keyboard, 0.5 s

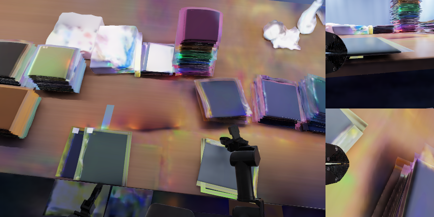R 411 1289 474, -23 81 53, 92 -1 40, 0. L -340 1319 194, 31 26 91, -8 97 -25, 0. Camera 1343, 2 88 48, 100 -2 0

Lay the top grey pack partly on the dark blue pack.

R> a1 f4 L> w6
